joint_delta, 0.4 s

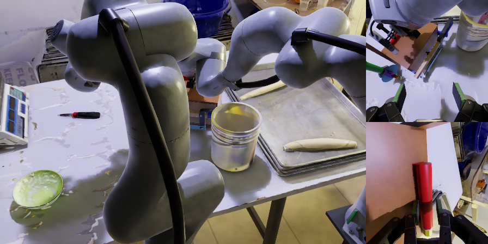R joints 53 44 -28 -91 -40 145 7, 722 2 147, 62 -35 -70, 61 -34 71, 35. L joints 12 4 -3 -125 -51 121 127, 562 241 256, 16 -66 -73, -99 -10 -13, 87. Camera -482 407 966, 74 -22 -64, -29 -96 -1

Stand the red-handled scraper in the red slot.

R538404493433484462493543
